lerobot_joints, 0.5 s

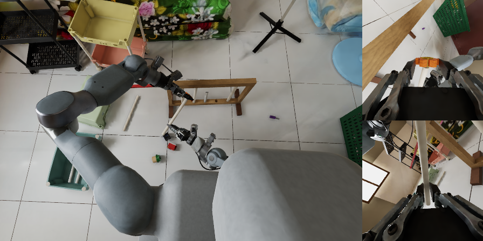R joints -59 71 -34 76 70 15 -22, 333 190 201, 53 85 -6, 46 -35 -82, 15. L joints -9 -39 70 -76 -79 37 53, 451 94 315, -16 -78 -60, -63 -39 68, 54. Camera 75 114 1201, 28 1 -96, 6 -100 0
{"right_j1.pos": -59.1, "right_j2.pos": 70.7, "right_j3.pos": -33.5, "right_j4.pos": 76.2, "right_j5.pos": 69.9, "right_j6.pos": 14.9, "right_j7.pos": -21.9, "right_grip.pos": 15, "left_j1.pos": -9.1, "left_j2.pos": -39.2, "left_j3.pos": 70.1, "left_j4.pos": -75.6, "left_j5.pos": -78.6, "left_j6.pos": 37.4, "left_j7.pos": 53.5, "left_grip.pos": 53}

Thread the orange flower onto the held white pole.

{"right_j1.pos": -59.1, "right_j2.pos": 70.7, "right_j3.pos": -33.6, "right_j4.pos": 76.3, "right_j5.pos": 69.8, "right_j6.pos": 14.9, "right_j7.pos": -21.9, "right_grip.pos": 0, "left_j1.pos": -12.7, "left_j2.pos": -37.6, "left_j3.pos": 76.3, "left_j4.pos": -77.1, "left_j5.pos": -81.7, "left_j6.pos": 32.3, "left_j7.pos": 53.0, "left_grip.pos": 12}
